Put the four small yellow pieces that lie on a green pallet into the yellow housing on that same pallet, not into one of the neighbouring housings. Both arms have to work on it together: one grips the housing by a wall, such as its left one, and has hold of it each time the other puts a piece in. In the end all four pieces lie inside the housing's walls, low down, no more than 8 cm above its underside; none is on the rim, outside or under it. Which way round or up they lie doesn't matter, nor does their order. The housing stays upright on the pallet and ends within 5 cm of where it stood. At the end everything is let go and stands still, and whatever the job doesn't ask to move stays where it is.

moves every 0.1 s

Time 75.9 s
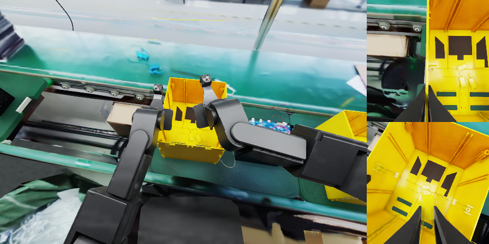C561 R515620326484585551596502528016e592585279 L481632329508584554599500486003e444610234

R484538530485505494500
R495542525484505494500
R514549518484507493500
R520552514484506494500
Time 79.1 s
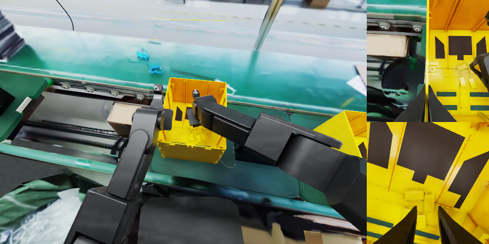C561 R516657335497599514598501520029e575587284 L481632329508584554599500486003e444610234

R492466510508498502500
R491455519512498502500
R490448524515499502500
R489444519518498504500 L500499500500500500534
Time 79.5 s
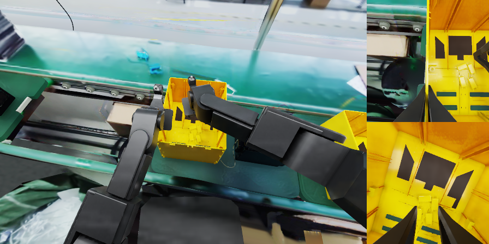C561 R511640341493595530598501520029e576585286 L481632329508584554599500486007e444610234

R492446510520497505500 L500499500500500500534
R503453493519497504500 L500500500500500500524
R512459481519497504500 L500501500500500500506
R519470464517496504500 L499494497
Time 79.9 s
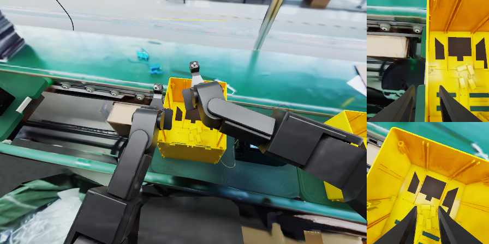C561 R512621340488582556598500522029e584584283 L481632329508583555599500486036e444610234

R524478452514497504500 L499487494
R524484453510497504500 L499473491503500499500
R521487457508496503500 L498466486504500499500e493498493
R519489467507497502500 L497468483505500500500e492499489
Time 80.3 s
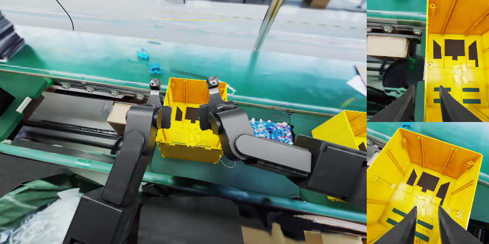C561 R520615324482571568597500525029e597587272 L481621326509582557599499486036e444610232

R517493471504498501500 L497472484506501501500
R513495480503499500500 L499481486504500499500
R509497485502499501500 L499487489503500500500
R507498492 L499494494
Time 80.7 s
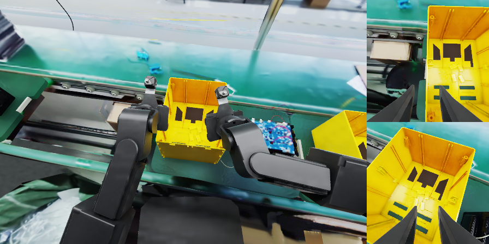C561 R523614317480568570596501526029e602588267 L480614322510578562599499486036e442610229

R507500495 L500499496
R505498499 L499501497
R505498499 L499502497
R505499499 L499502497
R505499499 L500501498
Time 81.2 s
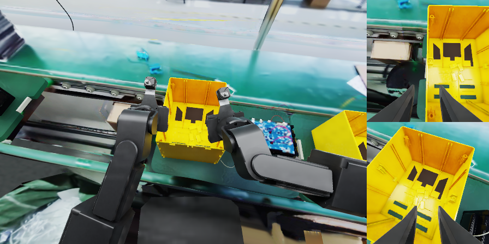C561 R524614317480568571597501526029e602588266 L480614321509578562599499486036e442610229

R504499499
R502500499
hold
hold
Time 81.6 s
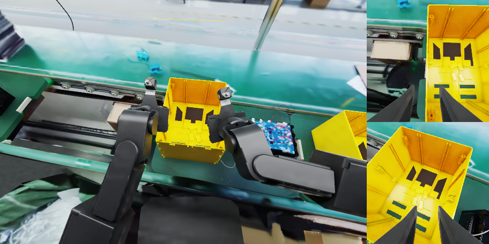C561 R525614317480568571597501526029e603588266 L480614321509578562599499486036e442610229

hold
hold
hold
hold
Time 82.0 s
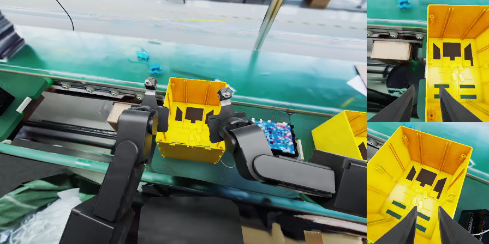C561 R525614317481568571597501526029e603588266 L480614321509578562599499486036e442610229

hold
hold
hold
hold
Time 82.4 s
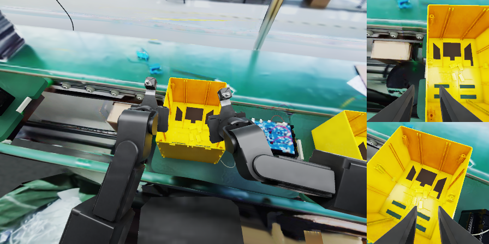C561 R525614317481568571597501526029e603588266 L480614321509578562599499486036e442610229

hold
hold
hold
hold
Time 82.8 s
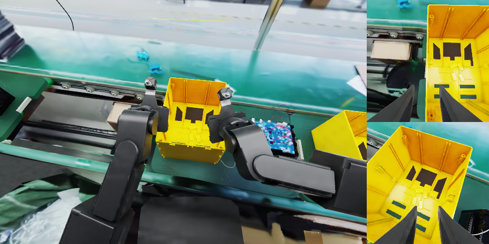C561 R525614317481568571597501526029e603588266 L480614321509578562599499486036e442610229

done
